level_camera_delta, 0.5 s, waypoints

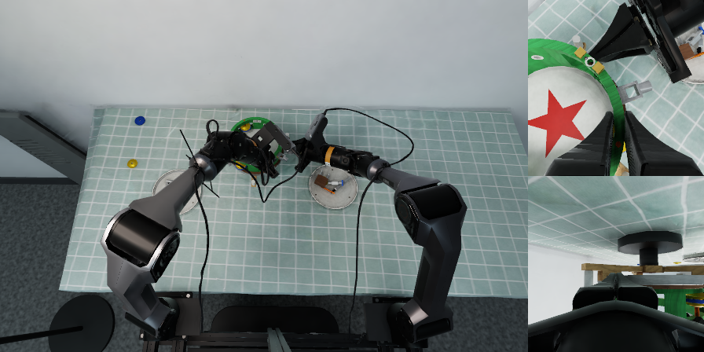R 73 779 428, -80 40 44, -48 0 -88, 0. L 18 730 360, 42 86 28, 58 -2 -81, 10. Camera 851, 0 92 39, 100 0 0

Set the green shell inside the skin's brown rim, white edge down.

R505500500500499500500 L500501500500500500513
